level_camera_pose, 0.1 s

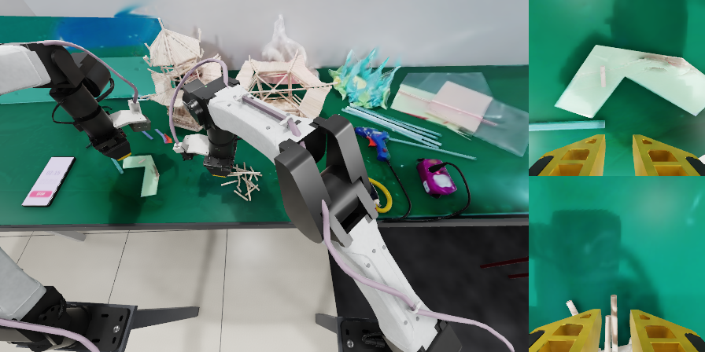R -133 492 316, -20 98 2, 7 0 100, 17. L -387 448 341, -1 100 -5, 65 -3 -76, 17. Camera 528, -3 86 50, 100 3 0
R467623329480598502507500600017 L403612335499600495565497424017

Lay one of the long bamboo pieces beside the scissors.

R467622329479598503507499600017 L403607336499600500565501424018
